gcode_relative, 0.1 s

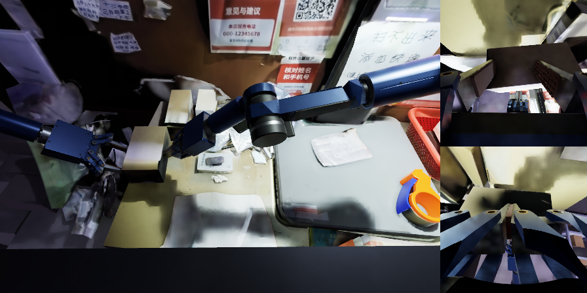R 377 145 149, 11 69 -72, -99 1 -14, 0. L 360 274 139, 8 -71 -70, 99 1 11, 60. Base. Head 0 53. Camera 23 1 648, 60 -1 -80, -1 -100 0

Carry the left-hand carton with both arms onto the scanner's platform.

T1 G91 G1 X-2.0 Y-5.6 Z-0.1
T2 G91 G1 X-1.9 Y-5.6 Z-0.2 A0.0 B0.0 C0.0 S59.8
M100 (base) 0.1 0.1 0.0
